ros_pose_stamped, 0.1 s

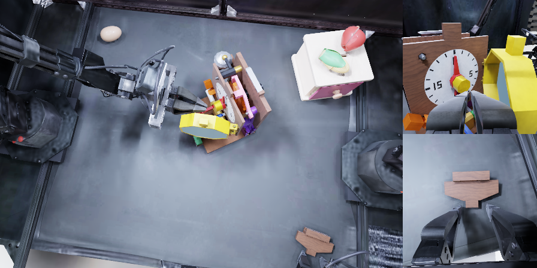R -245 -304 16, 59 -13 -80, -22 -98 0, 40. L 72 15 140, -11 -99 -9, -99 11 0, 0. Camera -128 -18 718, 23 4 -97, 13 -99 -1
right_pose: {position: {x: -0.2450, y: -0.3036, z: 0.0156}, orientation: {x: 0.942, y: -0.102, z: 0.317, w: 0.034}}
right_gripper: {position: 0.0405}
left_pose: {position: {x: 0.0720, y: 0.0151, z: 0.1399}, orientation: {x: 0.490, y: -0.551, z: 0.451, w: 0.502}}
left_gripper: {position: 0.0000}

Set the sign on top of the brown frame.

right_pose: {position: {x: -0.2418, y: -0.3029, z: 0.0125}, orientation: {x: 0.941, y: -0.103, z: 0.322, w: 0.035}}
right_gripper: {position: 0.0000}
